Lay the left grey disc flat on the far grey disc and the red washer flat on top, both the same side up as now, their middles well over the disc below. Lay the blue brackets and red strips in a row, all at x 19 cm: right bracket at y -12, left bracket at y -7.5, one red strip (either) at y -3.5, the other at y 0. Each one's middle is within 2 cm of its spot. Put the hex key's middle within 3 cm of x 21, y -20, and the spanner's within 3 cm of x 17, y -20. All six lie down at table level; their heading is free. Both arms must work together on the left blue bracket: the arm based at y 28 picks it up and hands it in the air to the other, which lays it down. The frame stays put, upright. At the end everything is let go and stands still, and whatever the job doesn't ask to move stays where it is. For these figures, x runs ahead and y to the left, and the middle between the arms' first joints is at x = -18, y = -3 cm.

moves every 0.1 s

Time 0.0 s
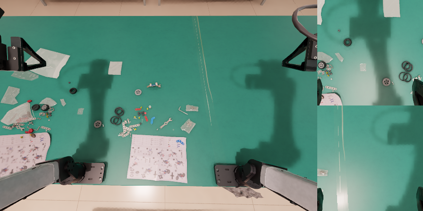C567 R591561305503588547600499496098 L414563308502589546600500496098

R492505499499501502500
R483509497498503505500
R462521493496508511500
R446527489495513516500
R433537485493520519500
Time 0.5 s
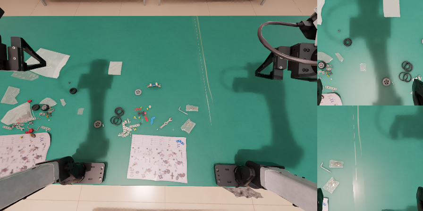C567 R575572303493592538599510496098 L414563308502589546600500496098

R429544485492526520500
R427551484488530519460
R428553483486533517460
R429553484485535514460
R429556486483535511461
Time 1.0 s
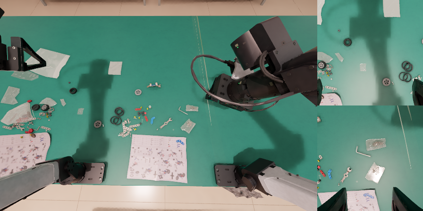C567 R541594295482595524592525470039 L414563308502589546600500496098

R429560487482536507473
R429560487483536505491
R432559487485535502500
R435558488487534500500
R451550491489529496500
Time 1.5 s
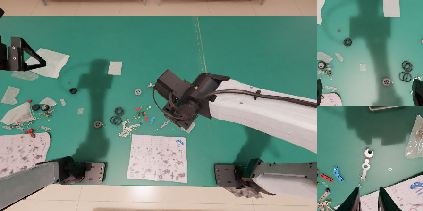C567 R512622287488599506577513437021 L414563308502589546600500496098

R463539497492524494500
R477520504497517497500
R486510508500511498500
R491500509502507500500
R491496509503504501500
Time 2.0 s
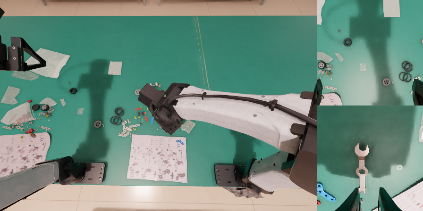C567 R507632284496600499566502425021 L414563308502589546600500496098

R492495509503502502500
R492495509503501502500
R492495508503501501500
R492495508503501501500
R494496507503501501500
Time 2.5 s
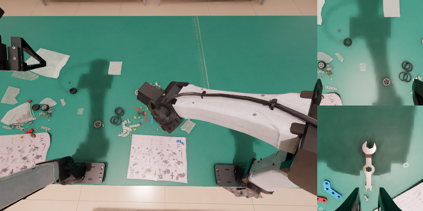C567 R506631286495600501566504425021 L414563308502589546600500496098

R498498504
R499500502
R498499501
R498499501
hold
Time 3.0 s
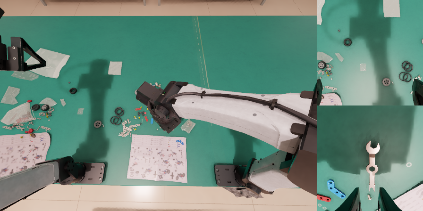C567 R505631286495600502565505424021 L414563308502589546600500496098

hold
hold
R499502500
R497503500499501499500
R497507499498501497500
R498510498497501496500
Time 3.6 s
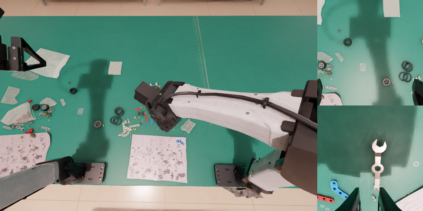C567 R503632287495600502565505424021 L414563308502589546600500496098

R501513497497501496500
R504513496496501495500
R504511496497501496500
R504509496497501496500
R504506496498500497500
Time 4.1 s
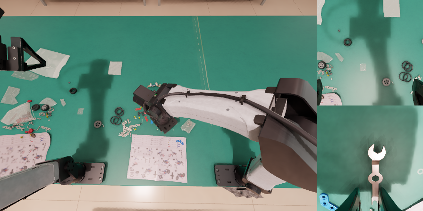C567 R504637287500600499564499423021 L414563308502589546600500496098

R503504497
R503503497
R503503497
R503503497
R503503497
R503503497
R503503497
R503503497
R503502497
R502502497
R502502497
R501501498
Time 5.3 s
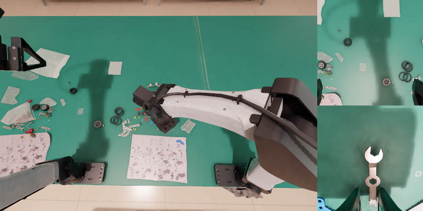C567 R504638286502600498564498423021 L414563308502589546600500496098

hold
hold
R500500498499500501485
R500500499499500501485
R500500499499500501495
R500500499
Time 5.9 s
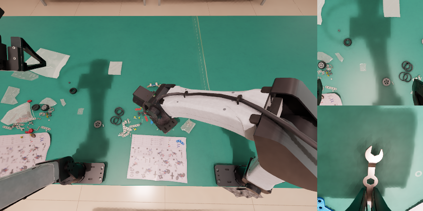C567 R504638286502600498564498423008 L414563308502589546600500496098

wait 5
R501500498
R501500498
R501500498
R500494499501500501500
R498487501502500503500
R498476506505497506500
R498464511507494510500
R505463520509480509495
R514468528509467506495
R527479533509452501495
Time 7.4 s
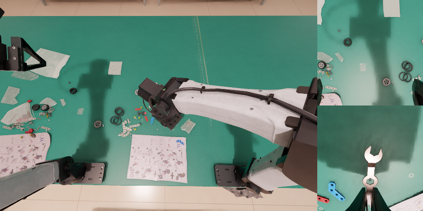C567 R507631290496600501578504437008 L414563308502589546600500496098

R533486535509441498508
R536486536509434498500
R535485537510430498500
R535484537510427498500
R534484536510426497500
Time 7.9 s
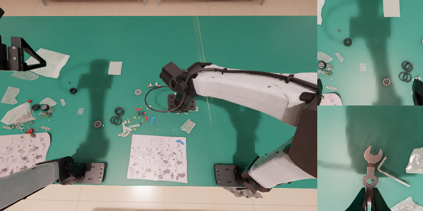C567 R522632302497600501600503509008 L414563308502589546600500496098

R535484537509425497500
R535484537509425496500
R535484539509425496500
R534484541509425496500
R533485542508427496500
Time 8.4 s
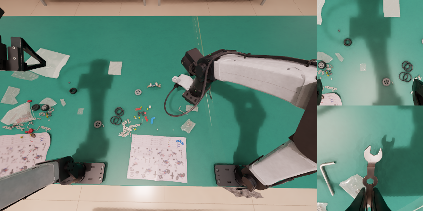C567 R538631313497600503558499582008 L414563308502589546600500496098

R532490542507429495500
R527502533503440494500
R522511524499450495500
R514511516498467496500
R509508513499480497500
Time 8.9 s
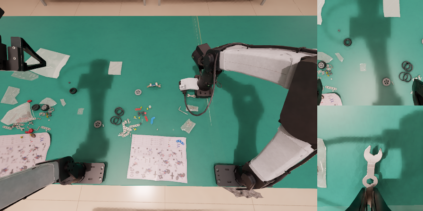C567 R547636319500600497499503600008 L414563308502589546600500496098

R505501512501490498500
R503498513502495499500
R503495513503498499500
R503494514504499499500
R503493514504500499500
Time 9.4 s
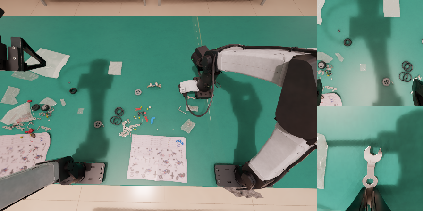C567 R547638319500600495493505600008 L414563308502589546600500496098

R503493514504500499500
R503493514504500499500
R503493514504500499500
R503494511503500499500
R503497507
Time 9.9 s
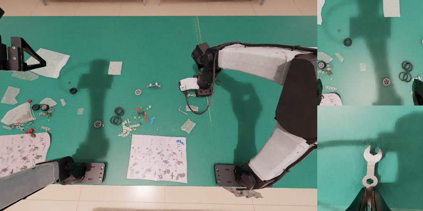C567 R547636322501600499492502600008 L414563308502589546600500496098

R502499503
hold
hold
hold
hold
R500500500500500500515
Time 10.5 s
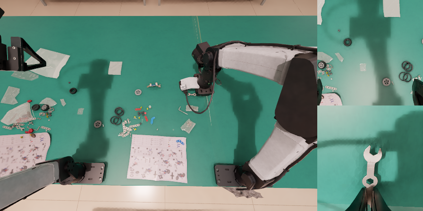C567 R548636323501600499492501600011 L414563308502589546600500496098

R499500500500500500515
R499500499500500500508
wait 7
R499494501502500501500
R499488503504500502500
R494479500507502503500
R490470497509503504500
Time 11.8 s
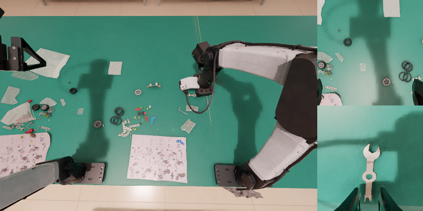C567 R548635323501600500493500600022 L414563308502589546600500496098

R481471476509511505500
R473478457507518506500
R465488434503527507500
R461493425501534508500
R460494421499539510500
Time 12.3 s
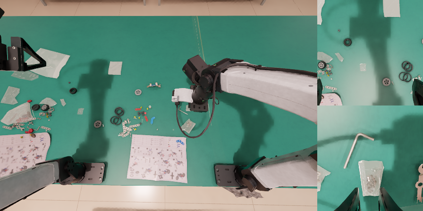C567 R536630301497600506513494599022 L414563308502589546600500496098

R460494421499542511500
R463495425497543511500
R465496429496543511500
R477503446495537507500
R487509460494531503500
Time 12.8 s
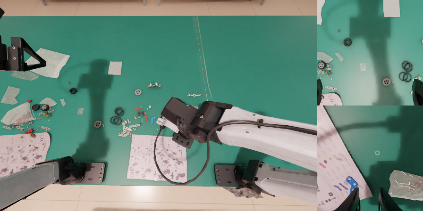C567 R521629273492599506550499586022 L414563308502589546600500496098

R498512478495522499500
R503513487495514497500
R505512492496508497500
R504509494497504499500
R503505495
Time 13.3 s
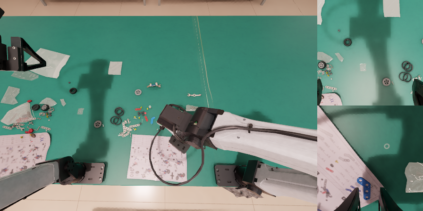C567 R521632270494600504562500578022 L414563308502589546600500496098

R503505495
R502505494
R502505494
R502503496
R500501497
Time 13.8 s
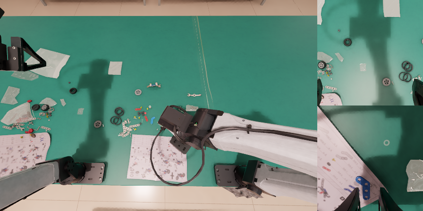C567 R522633269495600504563500577022 L414563308502589546600500496098

R499500498
R499500498
hold
hold
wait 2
R501503498501501499494
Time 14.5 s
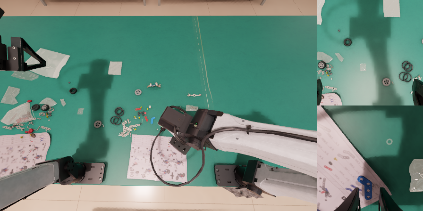C567 R522633268495600503563501577021 L414563308502589546600500496098

R503507495501502499494
R505509495500502498500
R506509496500503497500
R504507499500502497500
R504507499500501496500
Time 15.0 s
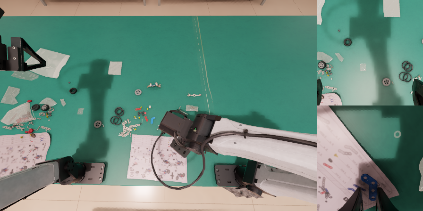C567 R522636266496600502565501576017 L414563308502589546600500496098

R504506500500501496500
R504506501500501497500
R503504501
R503504501
R503504502
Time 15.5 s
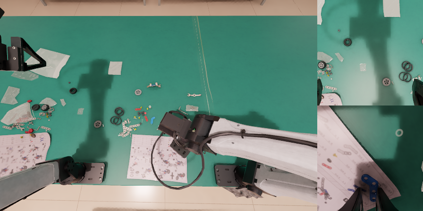C567 R523636266497600502565501576017 L414563308502589546600500496098

R503504502
R503503502
R502502501
R502501501
R502501501
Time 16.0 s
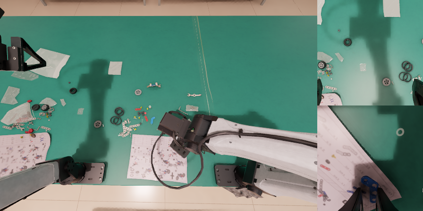C567 R523637266497600501565501576017 L414563308502589546600500496098

R502501501
R502501501
hold
hold
hold
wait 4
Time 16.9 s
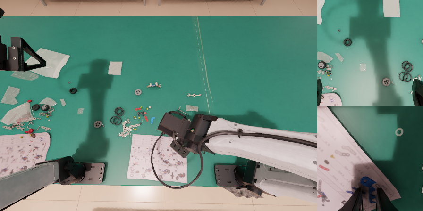C567 R523637266498600502565500576017 L414563308502589546600500496098

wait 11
R498497500
R497494501501500502500
R496492502501500503500
R495491503502500504500
R496491504502500504506
R498491505502500504506
R498491505501500503500
R497491504501500504500
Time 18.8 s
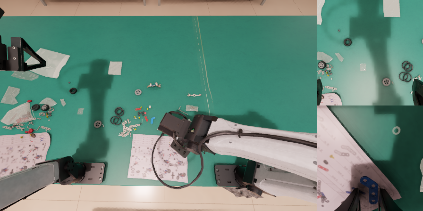C567 R524637266499600502565499576022 L414563308502589546600500496098

R496491505501500504500
R496491504501500504500
R496491504501500504500
R495491503501500504500
R496493502501500503500
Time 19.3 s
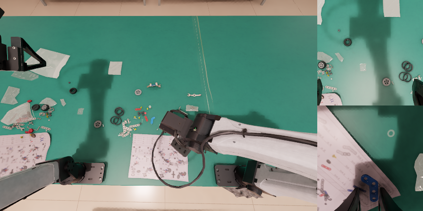C567 R523636267497600503566500575022 L414563308502589546600500496098

R496495501
R497497501
R497498501
R497498501
R497498501
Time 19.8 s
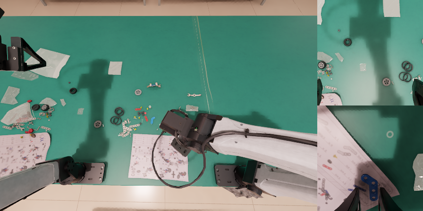C567 R523635267496600504566500576022 L414563308502589546600500496098

R497498501
R497498501
R497498501
R497498501
R498499501
hold
